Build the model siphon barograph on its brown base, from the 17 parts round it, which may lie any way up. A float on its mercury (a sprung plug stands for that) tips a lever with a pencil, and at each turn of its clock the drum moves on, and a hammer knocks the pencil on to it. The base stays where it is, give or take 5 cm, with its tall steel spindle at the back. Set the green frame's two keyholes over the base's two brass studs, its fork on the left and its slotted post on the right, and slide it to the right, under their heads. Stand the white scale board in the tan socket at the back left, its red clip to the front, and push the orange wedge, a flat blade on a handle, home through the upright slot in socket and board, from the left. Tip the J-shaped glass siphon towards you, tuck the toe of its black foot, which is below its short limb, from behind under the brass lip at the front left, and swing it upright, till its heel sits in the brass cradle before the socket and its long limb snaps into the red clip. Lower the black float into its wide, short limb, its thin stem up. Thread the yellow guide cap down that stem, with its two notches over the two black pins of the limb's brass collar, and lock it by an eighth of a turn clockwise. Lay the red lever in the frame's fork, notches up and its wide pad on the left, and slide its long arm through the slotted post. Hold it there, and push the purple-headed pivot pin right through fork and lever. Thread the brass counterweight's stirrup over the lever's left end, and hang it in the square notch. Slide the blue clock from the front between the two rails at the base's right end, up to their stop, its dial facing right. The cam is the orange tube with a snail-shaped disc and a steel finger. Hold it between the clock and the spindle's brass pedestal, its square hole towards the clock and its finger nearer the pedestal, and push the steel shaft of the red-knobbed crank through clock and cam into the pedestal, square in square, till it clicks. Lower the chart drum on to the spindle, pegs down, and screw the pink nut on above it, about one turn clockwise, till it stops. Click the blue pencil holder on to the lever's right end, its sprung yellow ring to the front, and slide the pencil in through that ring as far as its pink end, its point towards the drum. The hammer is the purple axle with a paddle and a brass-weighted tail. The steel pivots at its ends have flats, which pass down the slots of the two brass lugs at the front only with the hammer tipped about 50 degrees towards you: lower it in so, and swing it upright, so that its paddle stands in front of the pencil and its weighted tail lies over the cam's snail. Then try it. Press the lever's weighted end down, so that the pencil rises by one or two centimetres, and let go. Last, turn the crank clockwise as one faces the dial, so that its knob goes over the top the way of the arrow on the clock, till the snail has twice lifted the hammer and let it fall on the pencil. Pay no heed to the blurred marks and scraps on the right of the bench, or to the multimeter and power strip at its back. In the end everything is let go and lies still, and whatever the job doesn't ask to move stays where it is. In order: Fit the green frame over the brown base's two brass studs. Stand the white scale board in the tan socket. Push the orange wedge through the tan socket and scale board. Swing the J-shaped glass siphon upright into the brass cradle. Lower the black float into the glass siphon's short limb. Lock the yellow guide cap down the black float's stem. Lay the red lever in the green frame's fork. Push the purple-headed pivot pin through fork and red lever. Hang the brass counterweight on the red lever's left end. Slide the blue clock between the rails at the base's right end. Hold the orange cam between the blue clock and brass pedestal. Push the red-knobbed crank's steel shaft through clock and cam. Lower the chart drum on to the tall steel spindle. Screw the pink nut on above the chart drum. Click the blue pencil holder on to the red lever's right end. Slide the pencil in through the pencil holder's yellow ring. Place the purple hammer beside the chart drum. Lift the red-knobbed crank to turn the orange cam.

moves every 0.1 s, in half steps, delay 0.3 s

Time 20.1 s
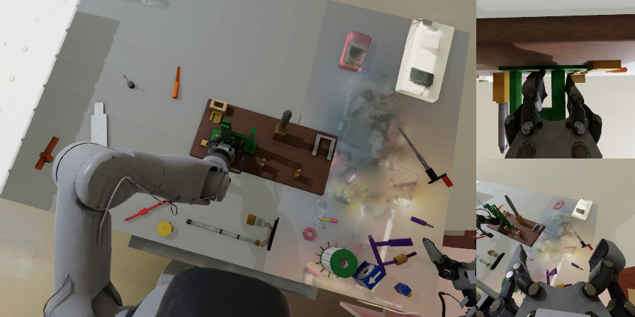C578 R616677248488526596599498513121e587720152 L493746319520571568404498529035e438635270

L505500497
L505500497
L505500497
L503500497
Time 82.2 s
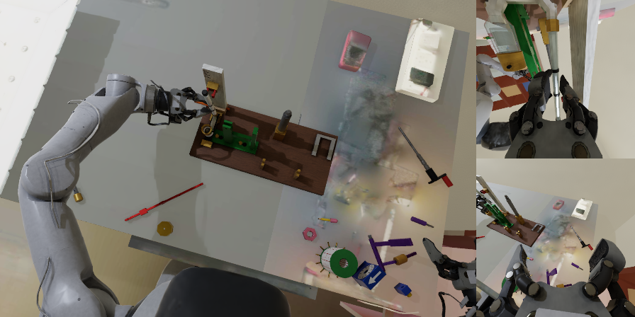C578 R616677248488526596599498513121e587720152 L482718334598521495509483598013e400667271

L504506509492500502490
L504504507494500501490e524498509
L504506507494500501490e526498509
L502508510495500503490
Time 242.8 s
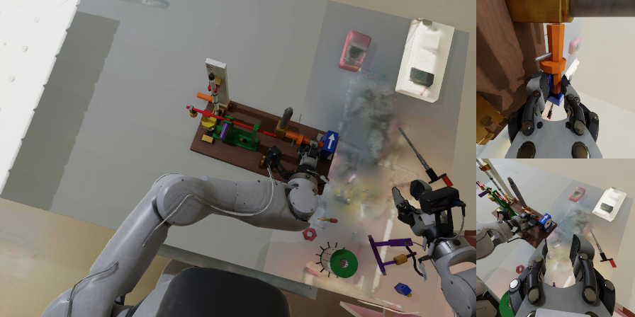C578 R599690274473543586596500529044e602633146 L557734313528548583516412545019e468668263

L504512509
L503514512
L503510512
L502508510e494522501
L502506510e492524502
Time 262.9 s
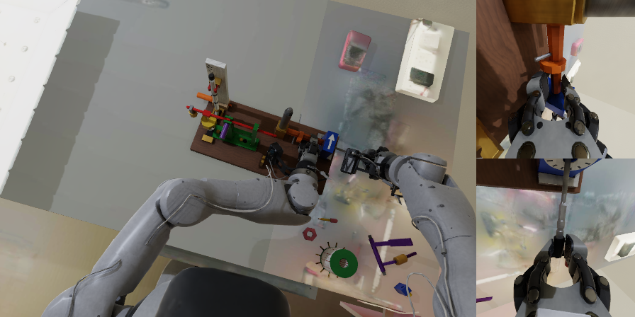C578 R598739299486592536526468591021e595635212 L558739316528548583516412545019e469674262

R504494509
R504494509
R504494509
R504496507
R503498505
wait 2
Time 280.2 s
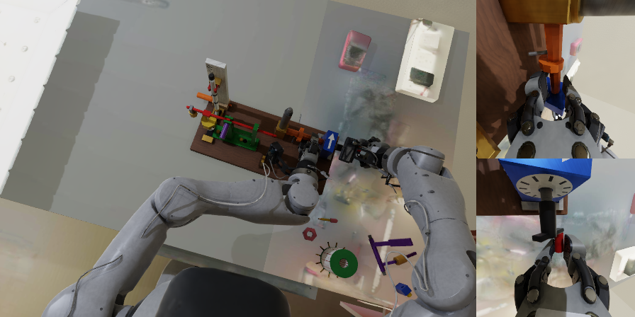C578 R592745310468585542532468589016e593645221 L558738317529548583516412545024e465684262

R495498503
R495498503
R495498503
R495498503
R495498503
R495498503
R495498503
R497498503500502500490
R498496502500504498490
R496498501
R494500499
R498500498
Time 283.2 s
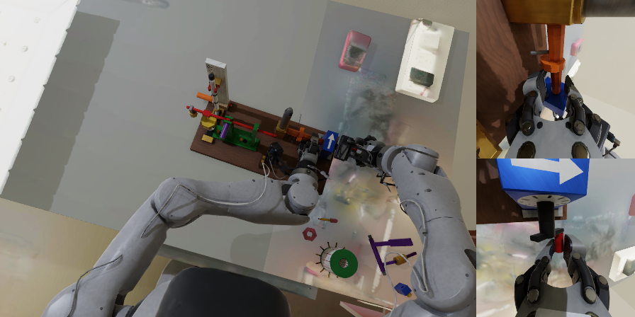C578 R589744311470585543533467589016e592644221 L558738317528548583516412545031e465684261

R496500501
R496500501
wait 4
R500500500
R502500500
R502498500500500500514
R502498500500500500514
R502500500500500500511
R511504495
R513504495
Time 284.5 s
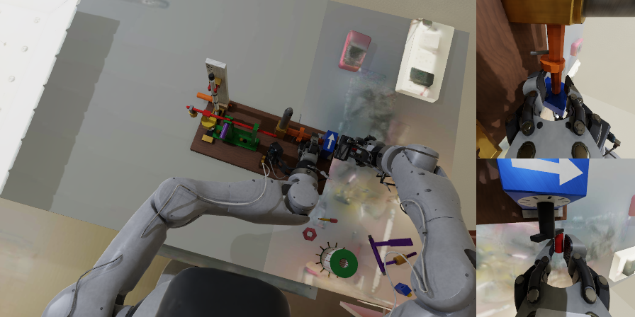C578 R588744311469585543533467589022e592644221 L558738317528548583516412545031e465684261

R513504495
R514502497
R514502497
R512502497
R511504495
R511504495
R508502498
R508502498
R508502498
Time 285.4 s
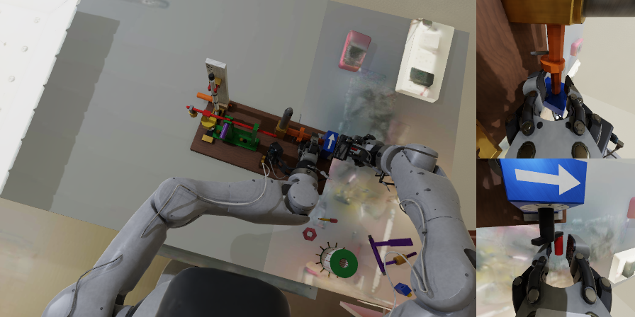C578 R588744311468584543533467589028e592644221 L558738317528548583516412545032e465684261

R508502498
R508502498
R506502499
R504500499
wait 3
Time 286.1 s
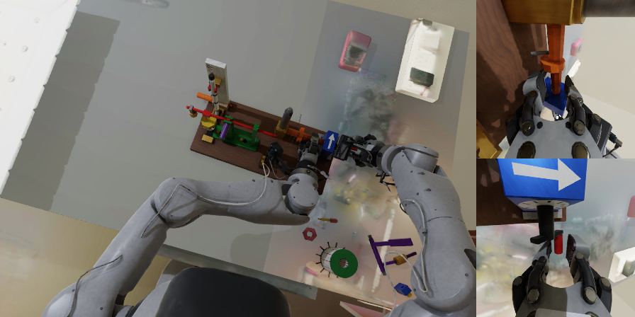C578 R588744311469585543533467589028e592644221 L558738317528548583516412545032e464684262

R509476486 L493486477
R519452475 L484474454
R517428457502500510516 L465450454
R500500500500500500516 L500500500500500500500
R500500500500500500510 L500500500
R487496488 L496496499
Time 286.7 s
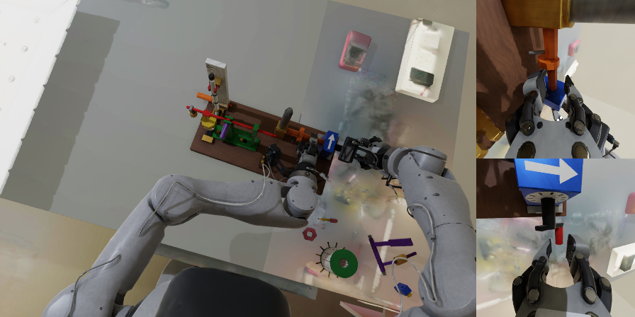C578 R591738307468585542533468589031e594641218 L557735315528547584515412544031e463683263

R501484496 L499498504
hold
hold
hold
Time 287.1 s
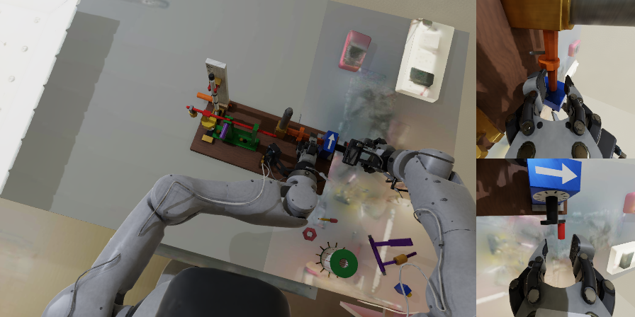C578 R591736306467585542533469589043e595639215 L556736315527547584515412545032e463683263

R503478487500500502515 L499494494
R511456473501500504515 L497490486
R508442463502500510525 L499490484
R501442457503502516517 L501492487
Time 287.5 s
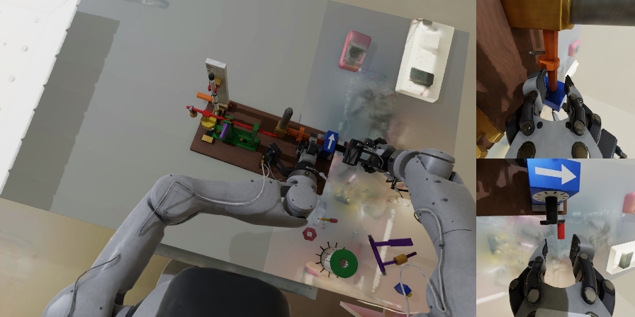C578 R591736305467585542533469589046e595638214 L556735315528547584515412544032e463683263

R499450457503502516510 L502494489
R498450455503502516517 L502492489
R495448450503502516516 L501488487
R495448450506502517510 L502486491
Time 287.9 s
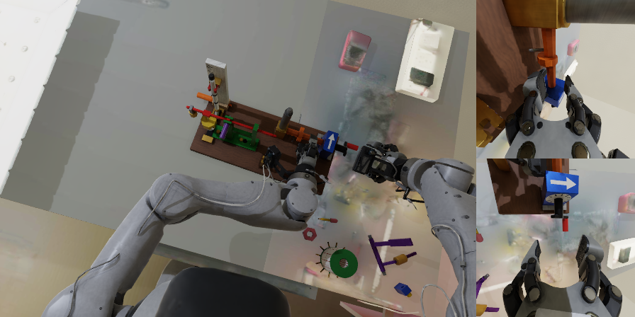C578 R592726297461581543535471589071e599633205 L556733313527546584515411544032e462683264

R494456444506502519515 L502482489
R495464438504502520513 L499478488
R495468438504502520509 L501476485
R495474438505502521500 L498470482
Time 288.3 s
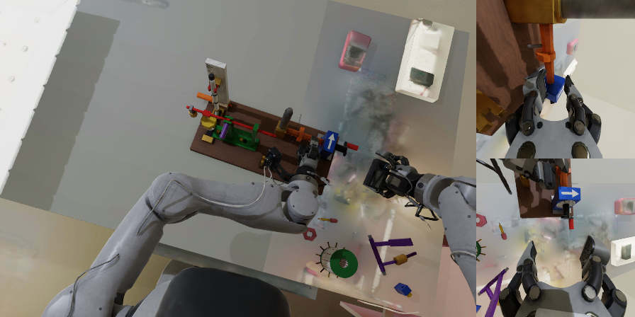C578 R591716287452576545539473588089e603630192 L556731312527547584515412544032e462682264

R492482434505502521500e508504435 L497464476
R492486436504502520500e500498445 L497462478
R494492434504502520500 L489464480
R495496431505502521500 L481462480
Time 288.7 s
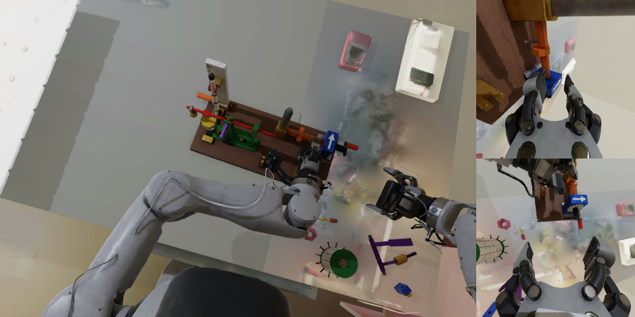C578 R590711273442567547544477587100e607632177 L556726308527547584515412544032e462679265

R494498436505502521500e495500458 L480464482
R493500438504502520500e492490471 L465464491500506502500
R495510431502502518500 L447464499501510504500e440452534
R496510433502502518500 L439464503503510503500e432446533
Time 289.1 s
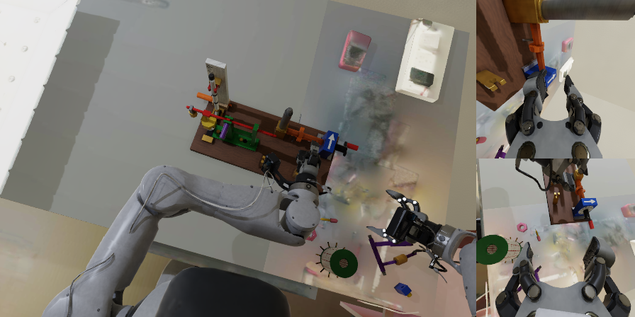C578 R588710260433556549547481586100e607633165 L553719304527547584515412544032e458675267

R495514438502502520500 L440462505505516505500
R495520438502502520500 L435468504504518507500
R495526438502502520500e503506497 L432468507501518506500
R498516462501502512500e501500504 L460482503501512504500
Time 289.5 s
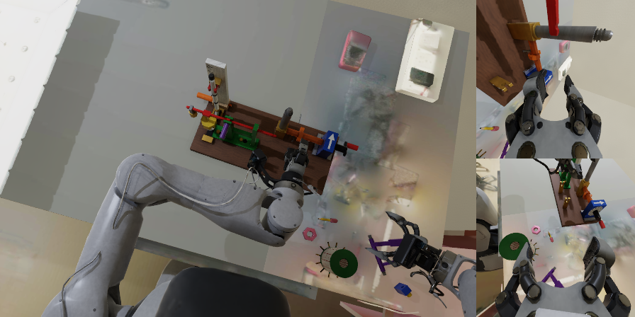C578 R587712246426545550550486585100e606633160 L543711304532547582520412542032e448668273

R498528464498502511500 L458482503503510503500e444458504
R496534454503500514500 L447478499503518505500e420450501
R496546444502502518500 L430470507504520507500
R499528467500502510500 L456484505501510504500
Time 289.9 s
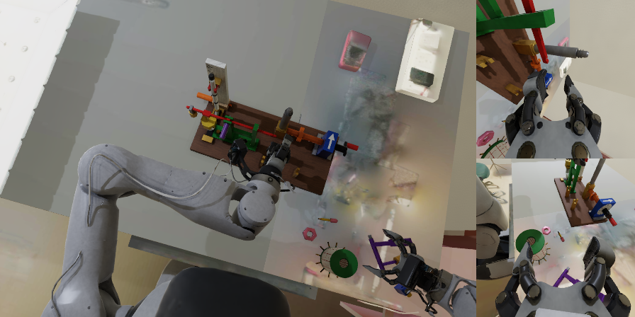C578 R586716236422536552552491585100e607635158 L532706305539547579528412538032e432662276

R498534470500502510500 L456486504502510502500
R496542462503502514500 L444484498503518503500
R494558452499502516500 L428478506503518505500
R485548470501502512500e514554487 L428476506503520503500
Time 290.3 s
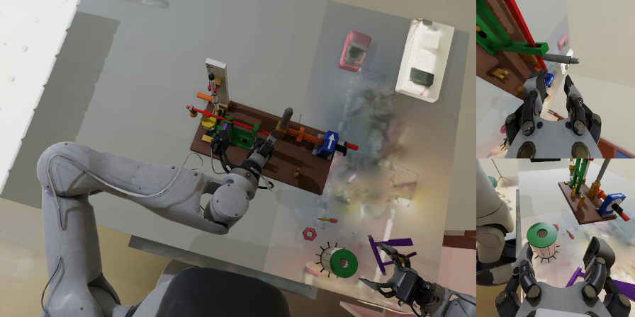C578 R585722227419527552553494585100e609640158 L522702306546547575535412533032e416655275

R475538487500502510500e510544488 L428476506502520502500
R471530498502500508500 L426478506502518502500
R484518499 L454488504502508502500e439510462
R496506499 L454488504502508500500e442516457
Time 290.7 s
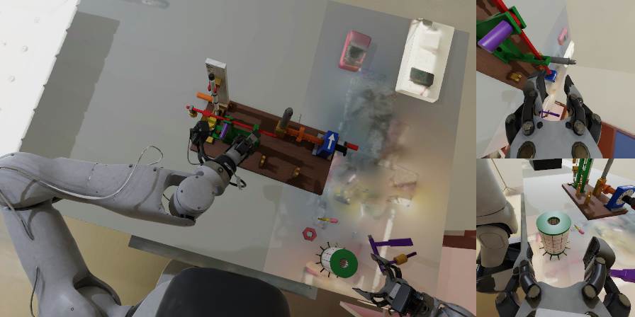C578 R582732220418519553554499584100e612649157 L509697306556547568542413525032e397652268

L446484497502516500500
L426478508504516499500
L454486504504510499500
L450488505503506497500
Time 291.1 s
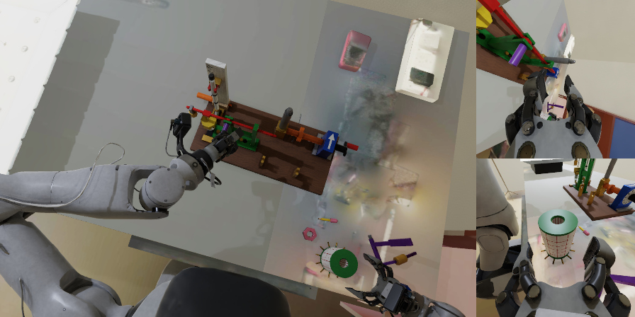C578 R579734220417517553554500584100e613653156 L498694307563546563545413519032e381653258

L442486496503514497500
L426484506504512499500
L450490507502506500500
L450488507503506497500
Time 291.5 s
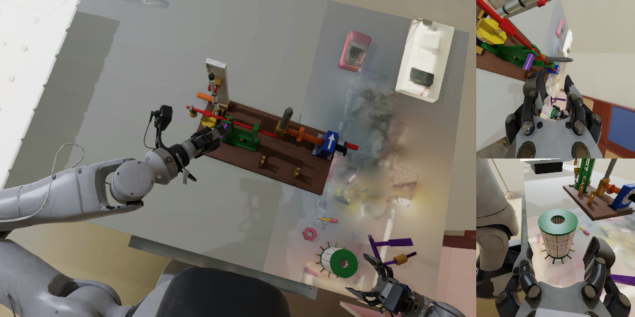C578 R579734220417517553554499584100e613653156 L487691307570543557545412512032e369655245

Re498506490 L441486501505510497500
Re497506488 L424482508505508497500
R499498504 L450488507503506497500
L449486509505502497500
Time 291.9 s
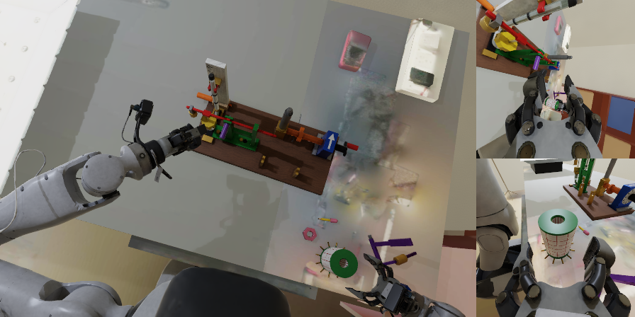C578 R580735220417517553554500584100e613653156 L476688307575541552545411506032e361658233

L439484501508506498500
L426482506507504496500
L450486505505502497500
L449488503506502499500e494496464
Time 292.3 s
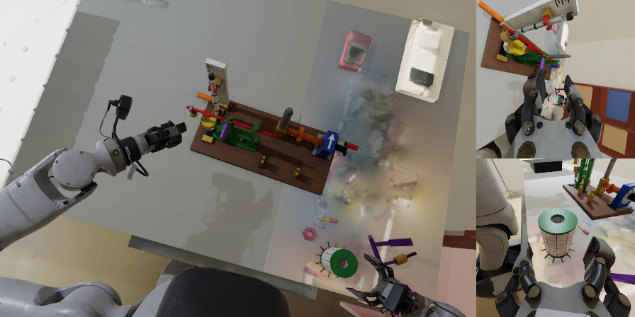C578 R580735220417517553554499584100e613654155 L465685307578538549544410500032e358661222

L440486499510504498500e495494456
L423490504510502500500
L447496501
L447492501506498499500
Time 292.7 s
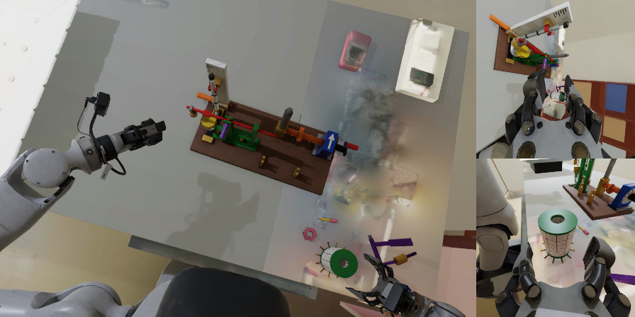C578 R580735220417517553554499584100e613654155 L453682307581534548542409493032e356663213

L439490495508500500500
L423492496510498500500
L449494499508500498500
L450500495506498501500
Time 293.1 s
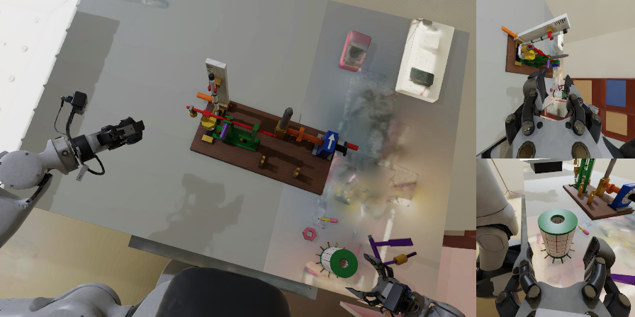C578 R580735220417517553554499584100e613654155 L441680307582531549541410488032e355663205

Re498506490 L440504487509500502500
Re498506490 L425506486508498500500e505490458
L449506491e502488473
L451506490504496501500
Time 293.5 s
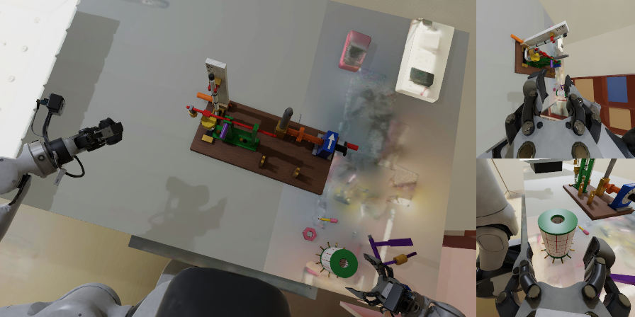C578 R580735220417517553554500584100e613654155 L430679305582528551541411482032e356664198

L448502487509498502500
L444506488507498503500
L457506489
L474506495
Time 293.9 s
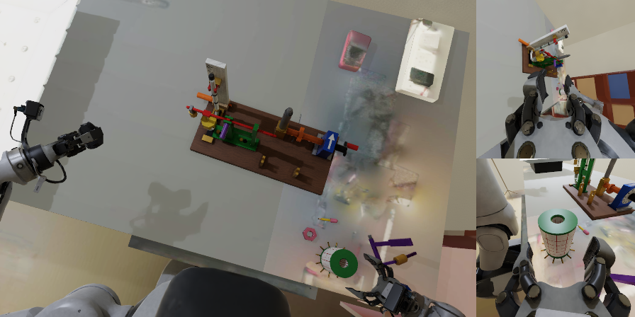C578 R580735220417517553554499584100e612655153 L418679303581525553542412477032e356663192

L479504496502498500500
L480502494
L478504494502498502500
L483502496
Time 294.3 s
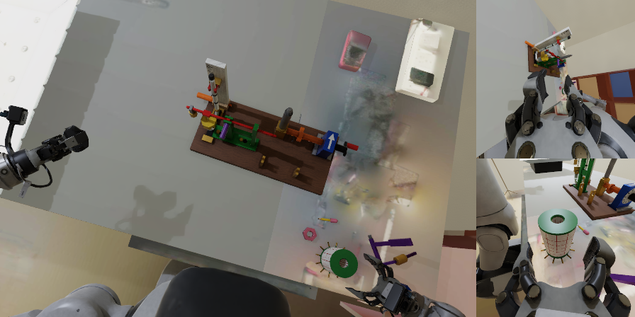C578 R580735220417517553554499584100e612655153 L410680301581525554543413475032e357664188

L485502495
L487502497502500500500
L489502496
L489502496e502490498
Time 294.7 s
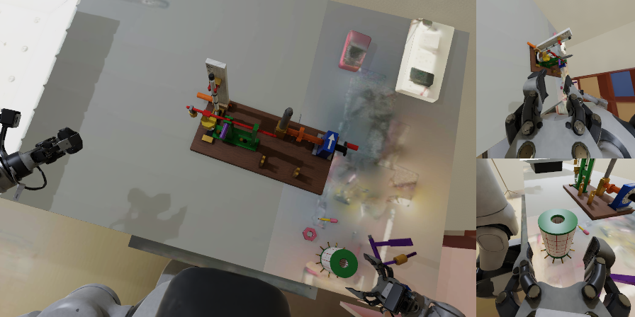C578 R580735220417517553554499584100e612655153 L407681300580524555544414474032e358664187

L489502498e502490498
Re498506490 L492502500
Re498506490
hold
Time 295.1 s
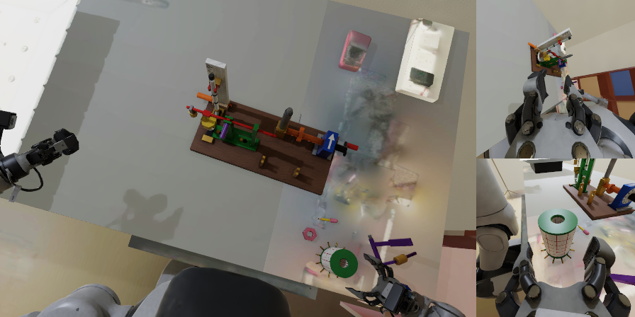C578 R580735220417517553554499584100e612655153 L404681299580524555544414473032e358664186

hold
hold
hold
R480506511
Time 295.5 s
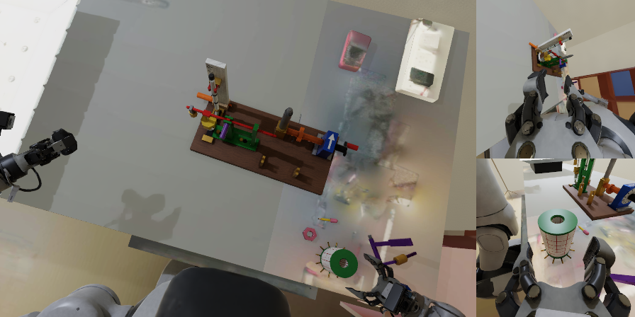C578 R580734220417517553554499584100e612655152 L404681299580524555544414474032e358663186

R463510520
R460504521
R475500516
R481500514
R483502514
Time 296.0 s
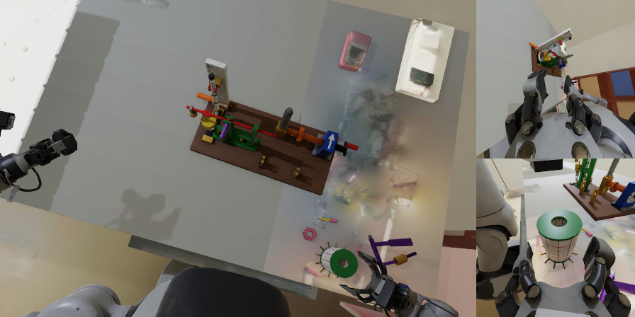C578 R575736222417518553554500584100e612656152 L404681299580524555544414474032e358663186

R483500514
R486500511
R488500511
R492500508
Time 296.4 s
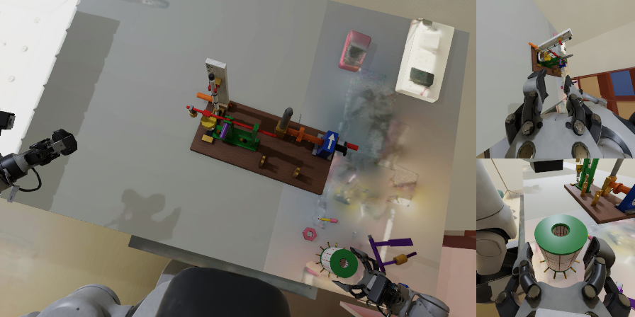C578 R571737224417518553554500584100e613657153 L404681299580524555544414474032e358663186

R492500508
R492500508
R492498510
R495498507
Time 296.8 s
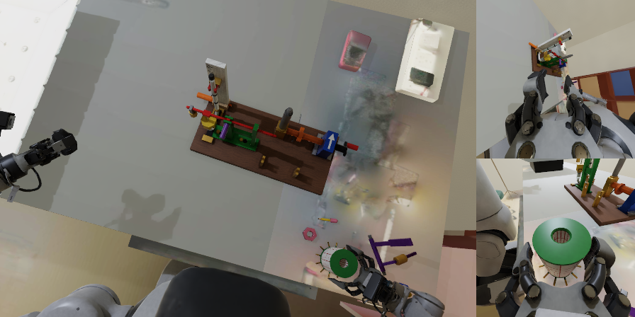C578 R568737226417518553554500584100e613658153 L404681299580524555544414474032e358663186

R499498504500502502460
R500498502500502500460
R500500500500500500460
R500500500500500500460
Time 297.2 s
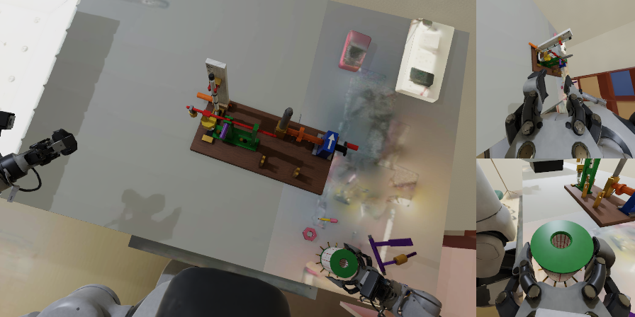C578 R567738227417517553554500584095e613659153 L404681299580524555544414474032e358663186

R502500502500500500460
R502500502500500500460
hold
hold
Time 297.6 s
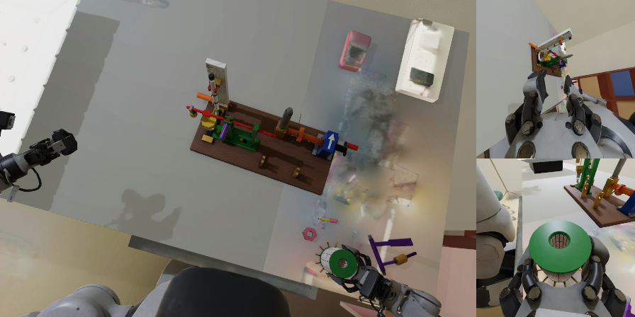C578 R567737227417517553554500584085e613659153 L404681299580524555544414474032e358663186

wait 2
R502474500
R500448500
R493426524
R484420549502502500490
R474420567504504499490
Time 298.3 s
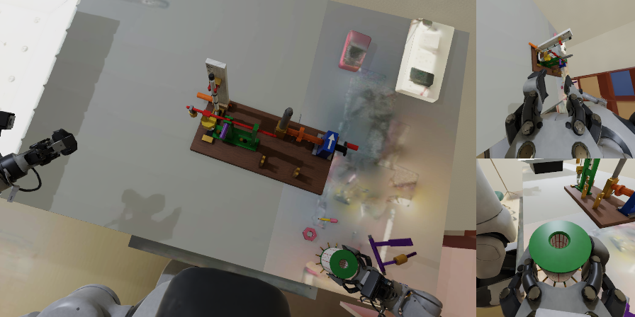C578 R567735227417517553554501584085e612657152 L404681299580524555544414474032e358663186

R469424574
R466426579502502500490
R465428583504504501490
R461432584
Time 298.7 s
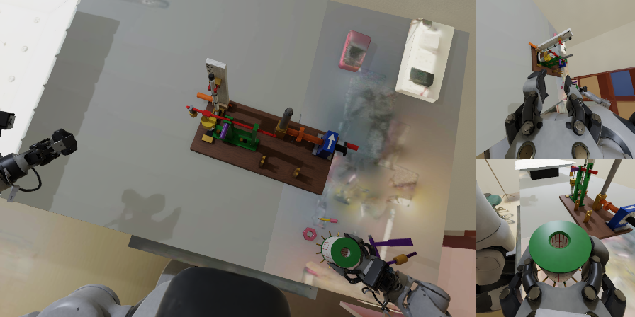C578 R564720238419518555556501583085e611650150 L404681299580524555544414474032e358663186

R461434584502502502490
R465442575e513536522
R468450562
R472460557502502502490
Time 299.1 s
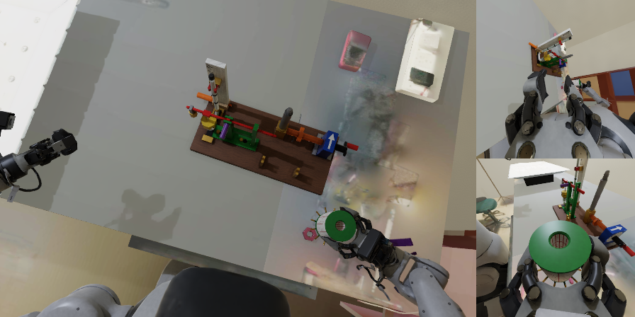C578 R558708255421518558559501581085e612654151 L404681299580524555544414474032e358663186

R474460559
R472458559503502503490
R474454561505502503490
R472452561505502503490
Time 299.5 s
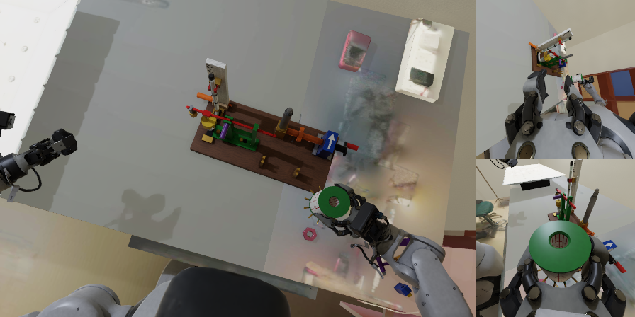C578 R552699268422519559560500580085e614664156 L404681299580524555544414474032e358663186

R473452563503502503490
R472452561503502505490
R471452564505502505490
R470456562
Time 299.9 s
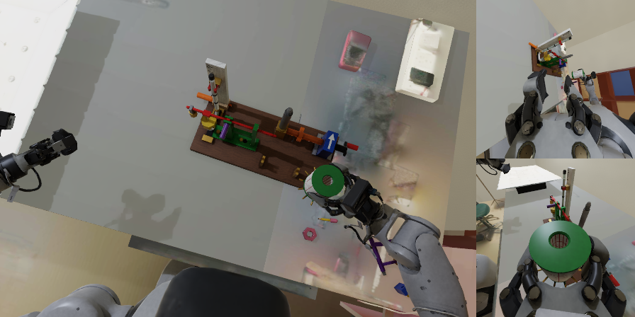C578 R548693280423519561562500578085e614680164 L404681299580524555544414474032e358663186

R470456562503502503490
R470456562
R470460560502502502490
R471462564e468524581
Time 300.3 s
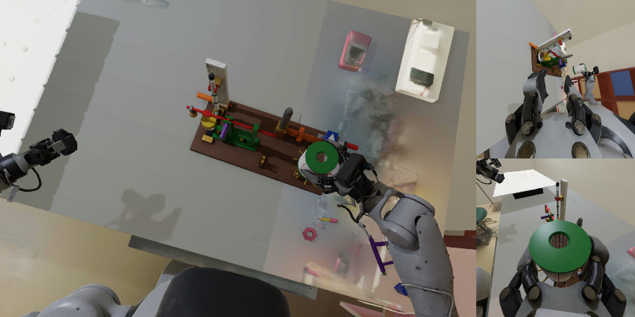C578 R543686293424517563564501577085e611692179 L404681299580524555544414474032e358663186

R469464564e464520579
R469462564503502503490
R471464564
R472474557
